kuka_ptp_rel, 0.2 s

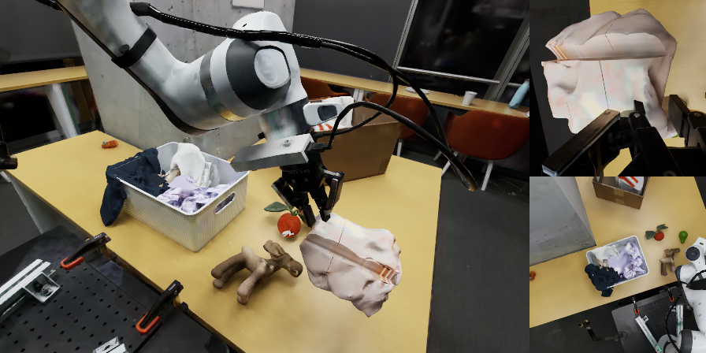R joints -7 17 -20 -119 -34 144 1, 537 -336 303, 1 -46 -89, 1 89 -46, 29. Camera 168 -435 621, 72 44 -54, 55 -83 6

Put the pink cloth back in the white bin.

PTP_REL {A1 3.41, A2 -1.26, A3 2.41, A4 0.91, A5 0.32, A6 -4.50, A7 3.47}
GRIP(0.3)
